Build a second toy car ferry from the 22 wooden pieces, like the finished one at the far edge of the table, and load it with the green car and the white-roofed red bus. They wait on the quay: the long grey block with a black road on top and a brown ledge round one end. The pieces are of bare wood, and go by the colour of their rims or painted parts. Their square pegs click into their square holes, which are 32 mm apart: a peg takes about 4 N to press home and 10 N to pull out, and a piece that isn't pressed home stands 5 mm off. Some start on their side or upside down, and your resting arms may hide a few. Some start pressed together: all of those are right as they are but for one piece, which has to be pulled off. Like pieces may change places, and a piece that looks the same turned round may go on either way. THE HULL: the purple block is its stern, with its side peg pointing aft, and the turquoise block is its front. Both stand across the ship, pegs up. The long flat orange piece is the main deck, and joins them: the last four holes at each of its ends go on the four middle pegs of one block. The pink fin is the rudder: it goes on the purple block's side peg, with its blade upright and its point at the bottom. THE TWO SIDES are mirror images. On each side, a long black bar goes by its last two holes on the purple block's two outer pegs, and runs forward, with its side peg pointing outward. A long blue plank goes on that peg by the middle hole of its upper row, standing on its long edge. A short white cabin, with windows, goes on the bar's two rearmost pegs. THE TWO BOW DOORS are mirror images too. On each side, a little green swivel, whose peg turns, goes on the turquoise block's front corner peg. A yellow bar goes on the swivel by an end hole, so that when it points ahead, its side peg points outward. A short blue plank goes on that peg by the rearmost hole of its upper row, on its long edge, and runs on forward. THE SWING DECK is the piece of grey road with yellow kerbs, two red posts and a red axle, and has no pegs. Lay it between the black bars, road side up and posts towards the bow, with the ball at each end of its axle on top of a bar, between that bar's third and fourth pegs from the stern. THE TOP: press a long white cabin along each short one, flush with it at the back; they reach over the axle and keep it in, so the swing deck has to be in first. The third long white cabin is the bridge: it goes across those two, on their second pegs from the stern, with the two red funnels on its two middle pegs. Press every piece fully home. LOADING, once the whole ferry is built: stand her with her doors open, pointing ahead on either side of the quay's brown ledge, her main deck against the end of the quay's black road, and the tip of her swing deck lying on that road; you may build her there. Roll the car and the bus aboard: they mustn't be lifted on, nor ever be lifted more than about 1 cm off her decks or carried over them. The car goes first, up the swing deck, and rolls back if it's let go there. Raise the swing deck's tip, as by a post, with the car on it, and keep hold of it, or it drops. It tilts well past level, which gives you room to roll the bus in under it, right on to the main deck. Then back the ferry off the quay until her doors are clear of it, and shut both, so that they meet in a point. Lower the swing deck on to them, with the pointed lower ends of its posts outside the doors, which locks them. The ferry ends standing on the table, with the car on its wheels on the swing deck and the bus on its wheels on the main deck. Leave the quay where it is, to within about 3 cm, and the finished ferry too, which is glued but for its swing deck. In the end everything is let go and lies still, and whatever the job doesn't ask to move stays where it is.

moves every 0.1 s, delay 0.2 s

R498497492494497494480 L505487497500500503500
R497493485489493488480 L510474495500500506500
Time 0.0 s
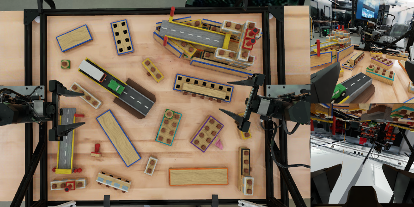C589 R557670260403506524477517404080 L451664250600499509508485402080

R496489476482492481487 L524462489500500508500
R495490471479492475500 L536461484500500510500
R494493468478495472500 L547468477501499509500
R494496469479497472500 L552479474501499509500
R495506467481501471500 L552495471502500508500
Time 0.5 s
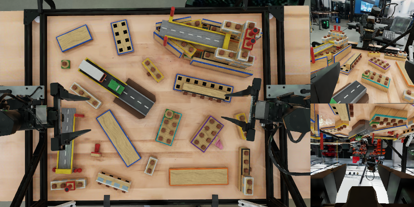C589 R556667248411545507490495401061 L465647244599512509511486402080

R496512468483504470500 L550505471501500507500
R498523467485507469500 L546515472501499506500
R499530469487509468500 L543522472502499506500
R504539469490512468500 L539530473502500505500
R507543470492514468500 L536534474502500505500
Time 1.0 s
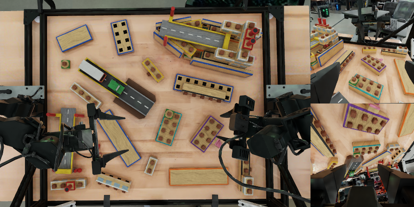C589 R555676232448585496474479406061 L489652230596526510513491401080

R512545473496515470500 L533538475502499505500
R514542477499516472500 L531539475502499504500
R513532482500513478500 L527543475502500504500
R510523488501510484500 L524546476502500504500
R504510494501505493500 L518540482502500504500
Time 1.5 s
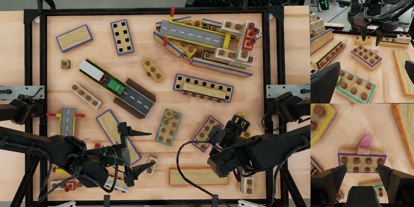C589 R562697221495600500443497418061 L506671218594533512514495401080

R501503498 L513532486501500503500
L506517493
L501507498
hold
hold
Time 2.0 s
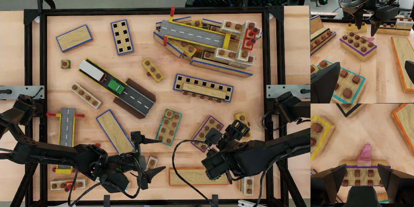C589 R563700220502600501440502420061 L511683212592536512514497401080

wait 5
R499508498
R500516498499498500500
R501522498
R500523499
R500520499
R501517500
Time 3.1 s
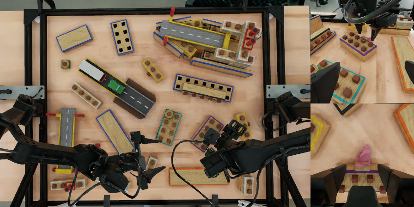C589 R562707219500600500441501419061 L511684212592536512514497401080

R501508500
R501503501
R501501500500500500460
R501501500500500500460
R501500500500500500460
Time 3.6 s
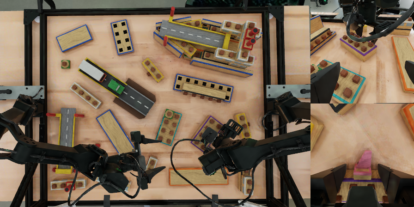C589 R563711219501600500441501419049 L511684212592536512514497401080

R501500500500500499470
R501500500500500499470
R500500500500500500470
hold
hold
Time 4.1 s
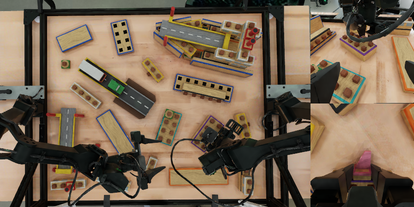C589 R563711219501600500441501419031 L511684212592536512514497401080

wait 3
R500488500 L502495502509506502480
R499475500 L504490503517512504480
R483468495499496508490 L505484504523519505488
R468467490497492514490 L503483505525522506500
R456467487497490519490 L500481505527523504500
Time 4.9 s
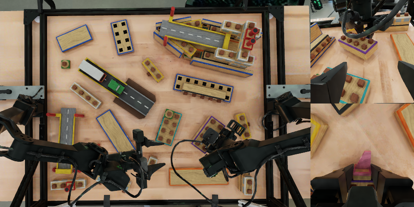C589 R561703218499600500442499419031 L512680213592539506500516401061

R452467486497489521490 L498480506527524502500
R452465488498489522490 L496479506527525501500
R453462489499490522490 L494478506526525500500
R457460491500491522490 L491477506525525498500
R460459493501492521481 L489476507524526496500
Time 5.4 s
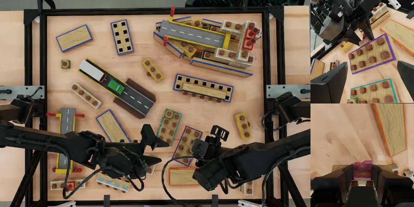C589 R538687211465593491463477410020 L511670216587547486459555427061

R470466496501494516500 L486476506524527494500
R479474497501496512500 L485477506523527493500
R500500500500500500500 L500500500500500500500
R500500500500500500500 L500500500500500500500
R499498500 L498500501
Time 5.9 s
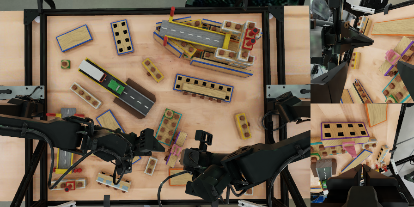C589 R525674209445583487478470407000 L507660218582548469443575467061

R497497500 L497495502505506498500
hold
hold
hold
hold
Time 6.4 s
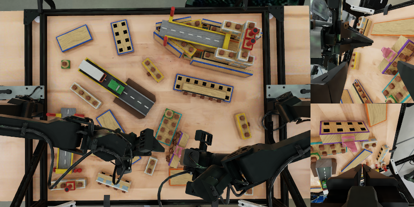C589 R525674209445583486477470407000 L506661219582549470443576468061

R506503506493506496540 L500500500500500500519
R512506511486512493540 L500500501500500500519
R519509515479518489540 L500500501500500500512
R523511516476521486531
R523510515475522485518
R522509512476522485508
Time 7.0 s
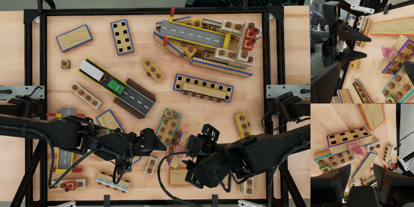C589 R531677214453585478452454425052 L506661219582549470443575467079

R517508508476523484500
R512508506476523484500
R505507503476523483500
R500507501476523483500
R492508499477522482500
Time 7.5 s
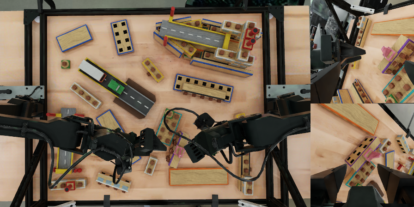C589 R538681219465585460416452473060 L506661219582549470443575467079

R487509499477522482500
R483508500477522481500
R482508500477522481500
R485507500480518482500
R487506501484515485500
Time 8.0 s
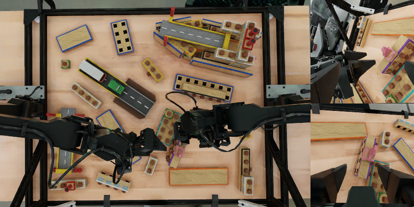C589 R532685218471576442405483525060 L506661219582549470443575467079

R492502501491508492500
R497501501497502497500
hold
hold
hold
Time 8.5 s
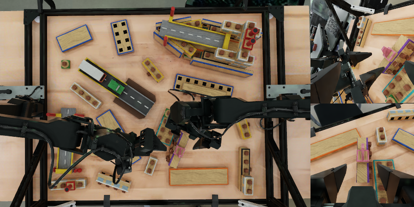C589 R529687219473571435408500538060 L506661219582549470443576467079

hold
R497506494
R494513488
R493516484499501500500
R493518484
R494515486
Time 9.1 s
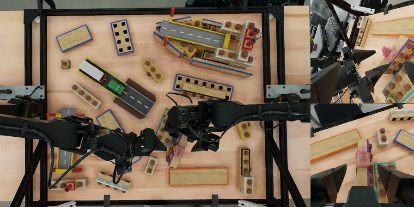C589 R527691214473571435408500538060 L506661219582549470443576467079

R495512490
R498506495
R499502499
R501501500500500500460
R501501500500500500460
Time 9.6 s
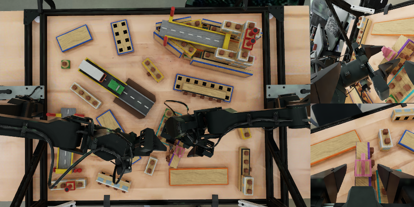C589 R525695210473571435408500539060 L506661219582549470443575467079

R500500500500500500460
R500499500500500501470
R500500500500500500470
R500501500501500500470
hold
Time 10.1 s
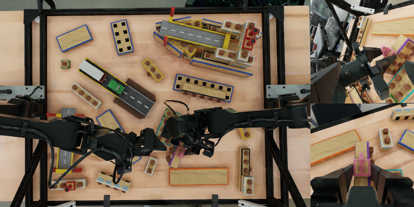C589 R525695210472571435408500539031 L506661219582549470443575467079

hold
hold
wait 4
R500485500 L498487501504501495480
R500472500500499501490 L496474502507502490480
R491458501503496514490 L492456504512503484488
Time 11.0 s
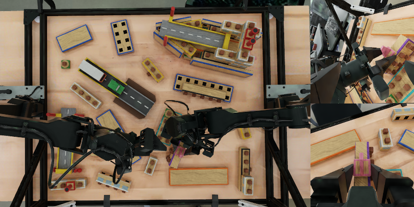C589 R525695211472572436408500540031 L506659219582548470444577468072

R484453502505493525490 L488446506515503480500
R480450504509491533490 L484439508517502478500
R480449505510491536490 L481439509518501478500
R482446506512492537490 L477441510517500479500
R485444506512493537490 L475444511516499479500
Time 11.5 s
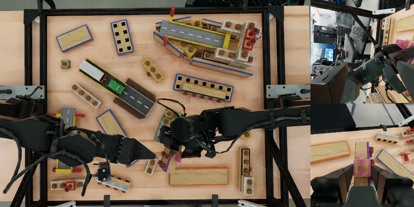C589 R518672212453562438412460526031 L500633222593526475471596494060

R489440507513494537490 L479456510513499484500
R493439507514495536490 L484469508510498489500
R497437508515497536490 L492484505505499494500
R501436509515499536490 L497494501
R506435509515500535490
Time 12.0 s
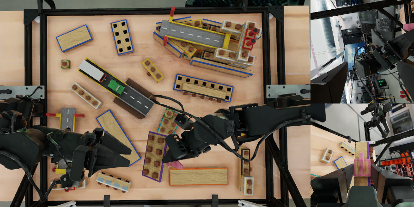C589 R512644215427536442453412504031 L491614226598508480495599515060

R509438508514501533490
R509453507511502525490
R508465505508502518490
R505482503504501509490
R502492501501500503490
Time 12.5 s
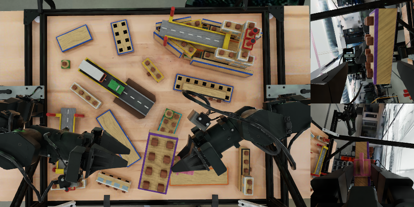C589 R514618218416508446500401485031 L491614225597508479495599515060

hold
hold
hold
hold
hold
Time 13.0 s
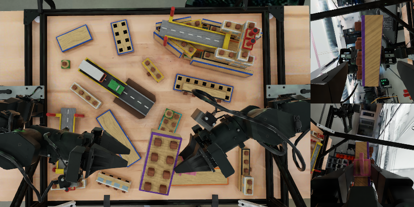C589 R515616219416506447503401483031 L491614225597508479495599515060

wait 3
L509501499
L518501497
L523501496
L523501495
L520501495
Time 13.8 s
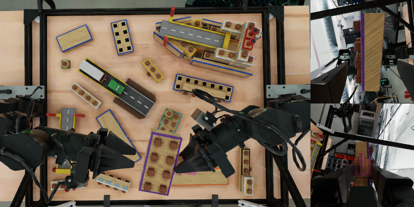C589 R515616219416506447503401483031 L497614225598508479495599515060

L516501496
L509501498
L503500499
L500500500501500500460
L500500500501500500460
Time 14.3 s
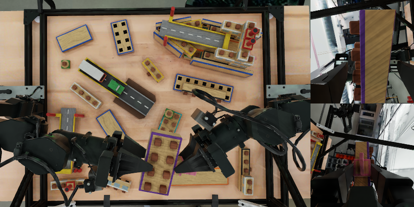C589 R515616219416506447503401484031 L503614223598508479495599515060

L501500500500500500460
L500500500500500500469
L500499500500500500469
L500500500500500500469
hold
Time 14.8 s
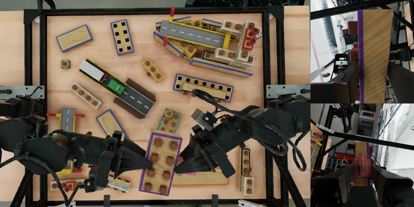C589 R515616218416506447503401484031 L503614223598508479495599515032

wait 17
R502499498500499501490 L500499500
R504499496 L499499500
R504497495500498501490 L498498500
R504497495500497501490 L498497500
R505496495500496501490 L498496501500500499490
R506495493500496501490 L497496500
